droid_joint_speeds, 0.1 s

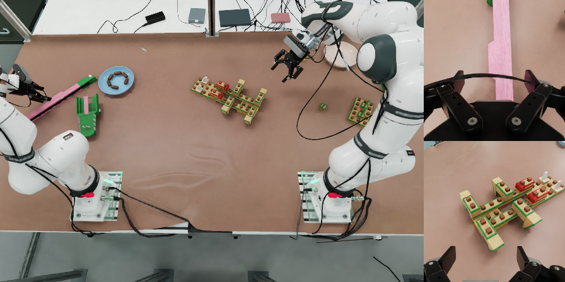R joints 3 21 1 -112 39 108 -135, 509 -324 162, -35 60 -72, 87 49 -2, 88. L joints 47 27 -2 -117 -41 135 125, 479 869 71, 33 -36 -87, -75 -67 -1, 87. Camera -268 -27 1087, 42 2 -91, 0 -100 -2

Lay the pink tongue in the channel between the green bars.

[0.00, 0.00, 0.00, 0.00, 0.00, 0.00, 0.00, 0.01, 0.00, 0.01, 0.01, 0.02, -0.02, -0.04, 0.02, 0.01]
